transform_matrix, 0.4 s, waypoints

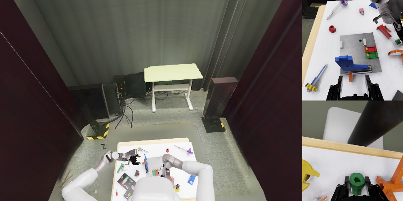R 217 -89 30, -56 14 -82, -8 97 22, 33. L 424 109 169, 8 -74 -67, -100 -7 -5, 49. Camera -55 -9 1386, 71 -2 -71, -6 -100 -3
right matrix: -0.825 -0.082 -0.559 0.217 -0.191 0.972 0.138 -0.089 0.532 0.221 -0.817 0.030; gripper: 0.033
left matrix: 0.011 -0.996 0.085 0.424 -0.674 -0.070 -0.736 0.109 0.739 -0.049 -0.672 0.169; gripper: 0.049

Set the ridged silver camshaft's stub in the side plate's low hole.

right matrix: -0.828 -0.074 -0.555 0.217 -0.184 0.972 0.144 -0.090 0.529 0.222 -0.819 0.060; gripper: 0.000
left matrix: 0.231 -0.960 0.156 0.432 -0.621 -0.269 -0.736 0.110 0.749 0.073 -0.658 0.171
